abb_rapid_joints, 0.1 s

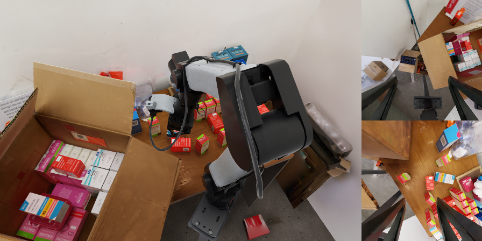R joints -36 78 44 -47 -13 -62, 214 -339 242, 25 9 -96, 45 -89 3, 61. L joints 14 76 98 -85 6 11, 268 277 491, 45 1 -89, 3 -100 0, 98. Camera -21 -11 831, 32 -49 -81, -84 -54 -1
T_ROB_R: MoveAbsJ [-36.3,77.8,43.7,-47.2,-13.2,-62.0], vmax, fine, tool0;
T_ROB_R: g_MoveTo 60.9;
T_ROB_L: MoveAbsJ [13.7,76.5,97.8,-85.1,5.5,10.8], vmax, fine, tool0;
T_ROB_L: g_MoveTo 98.1;

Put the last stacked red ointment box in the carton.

T_ROB_R: MoveAbsJ [-41.2,93.2,40.4,-33.6,-12.6,-71.8], vmax, fine, tool0;
T_ROB_R: g_MoveTo 61.4;
T_ROB_L: g_MoveTo 98.2;
